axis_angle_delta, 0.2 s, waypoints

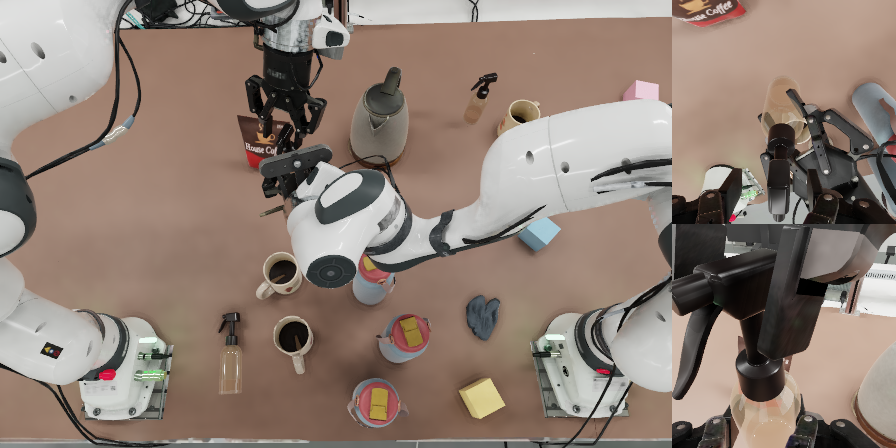R 339 109 281, 80 25 -54, 29 -96 -1, 42. L 331 115 386, -37 17 -91, -41 -91 0, 55. Camera -89 8 1036, 36 2 -93, -1 -100 -2

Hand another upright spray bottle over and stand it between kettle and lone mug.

right rotation: -0.81 -0.24 0.54 0.2; gripper: 0.2
left position: 0.2 -0.1 0.3; rotation: -0.63 0.56 0.54 0.2; gripper: 5.5
